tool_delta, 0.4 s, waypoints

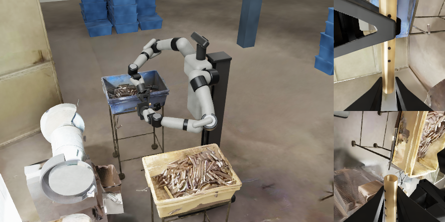R -125 1021 1563, 33 75 -58, 37 -67 -65, 14. L -176 1019 1520, -47 34 81, 17 94 -30, 16. Camera 1972, 0 56 83, 100 0 0

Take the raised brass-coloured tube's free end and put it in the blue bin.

R503499499500501501486 L500500500500499499520
